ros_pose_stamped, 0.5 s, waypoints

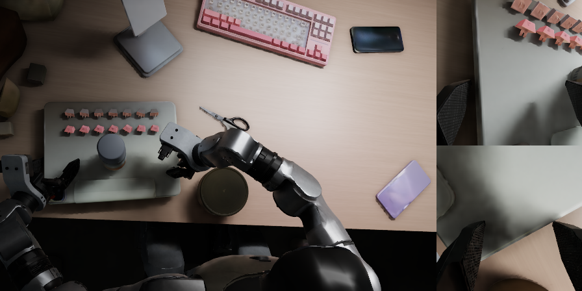R 234 113 38, -6 38 -92, 86 -46 -24, 57. L 218 359 50, 75 -33 -57, -2 -88 48, 82. Camera 131 208 884, 17 -22 -96, 4 -97 23
right_pose: {position: {x: 0.2336, y: 0.1135, z: 0.0381}, orientation: {x: -0.851, y: -0.487, z: -0.073, w: 0.184}}
right_gripper: {position: 0.0566}
left_pose: {position: {x: 0.2184, y: 0.3591, z: 0.0503}, orientation: {x: 0.882, y: 0.090, z: 0.402, w: 0.228}}
left_gripper: {position: 0.0822}

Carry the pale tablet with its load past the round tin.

right_pose: {position: {x: 0.2227, y: 0.1449, z: 0.0742}, orientation: {x: -0.827, y: -0.503, z: -0.085, w: 0.237}}
right_gripper: {position: 0.0550}
left_pose: {position: {x: 0.2285, y: 0.3297, z: 0.0872}, orientation: {x: 0.855, y: 0.066, z: 0.421, w: 0.296}}
